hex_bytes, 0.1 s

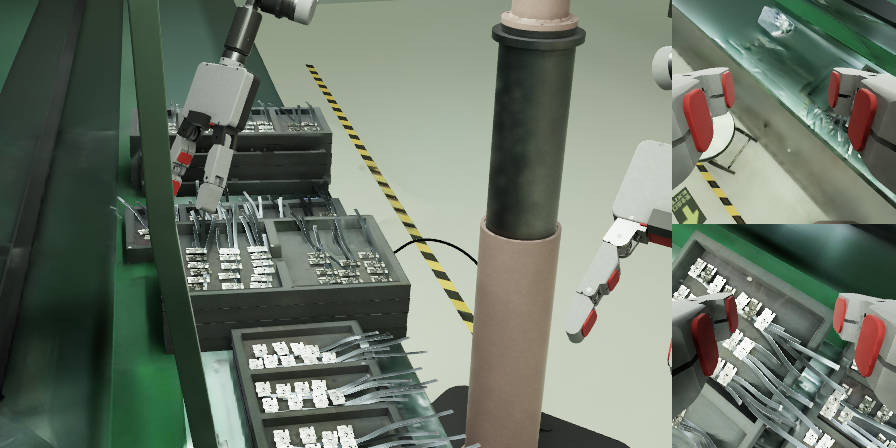R -283 699 1616, -32 84 -44, -69 11 71, 106. L 334 589 928, -44 66 -61, -82 -1 57, 105. Base. Camera 890, 0 42 91, 100 0 0

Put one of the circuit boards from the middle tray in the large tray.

6CF9697C37B37488B100080080080080080080000F800800800
